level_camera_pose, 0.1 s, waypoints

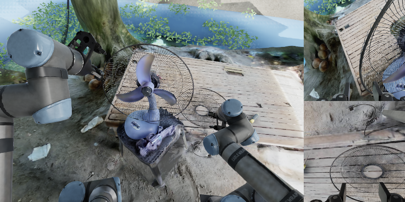R 417 753 485, 26 88 40, -95 15 28, 52. L -225 382 477, 6 72 69, 81 37 -46, 39. Camera 1068, 1 77 63, 100 -1 0
R604688371526588540405515528052 L444596369506572569581537454039

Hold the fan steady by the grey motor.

R580678361518585550402515511058 L447593370507568573578543454040
